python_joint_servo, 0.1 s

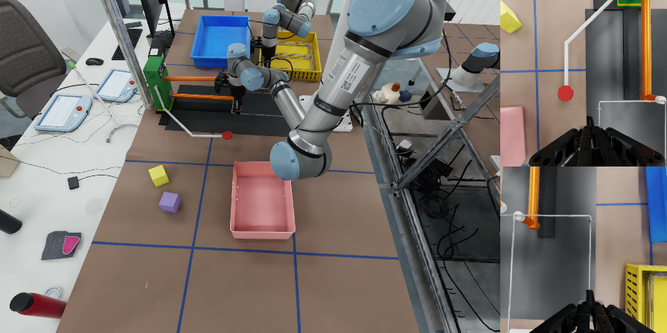R joints 25 -65 117 -100 107 74, 324 -162 133, 1 1 -100, -3 -100 -1, 4. L joints -39 -124 -104 -82 -116 -59, 461 186 157, 1 0 -100, -3 -100 0, 2. Camera 386 1100 1007, 1 -58 -82, -100 -4 2
right.servo_j([0.430, -1.132, 2.040, -1.748, 1.862, 1.288])
right.gripper.move(0.004)
left.servo_j([-0.689, -2.161, -1.815, -1.424, -2.025, -1.037])
left.gripper.move(0.002)

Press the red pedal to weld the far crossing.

right.gripper.move(0.000)
left.servo_j([-0.759, -2.091, -1.665, -1.612, -2.076, -0.974])
left.gripper.move(0.000)
